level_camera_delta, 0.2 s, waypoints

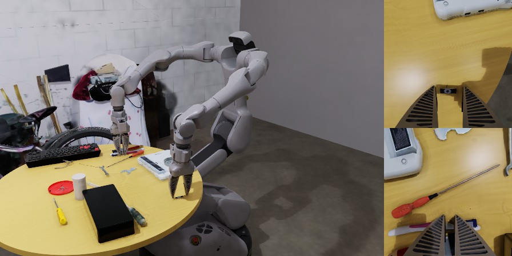R -378 800 1795, 2 100 -5, -93 0 -36, 18. L -53 793 1361, -6 99 15, 92 0 38, 55. Base. Camera 816, 0 34 94, 100 0 0

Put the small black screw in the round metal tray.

R500500500500500500501 L499500501500500500499 B500500500
